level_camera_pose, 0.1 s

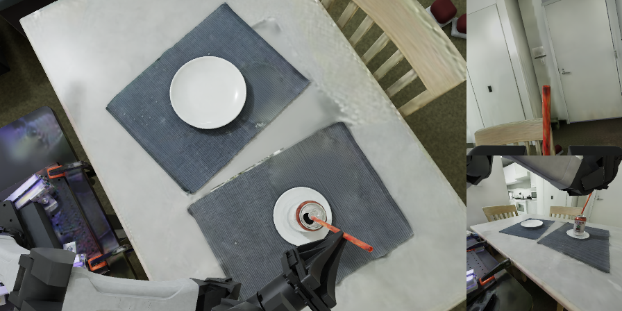R 160 549 -24, 77 -22 60, 64 22 -74, 6. Camera 836, -1 98 20, 100 1 0
R540637244577478560564522426006

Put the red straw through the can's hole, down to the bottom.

R540638243577478560564522426000
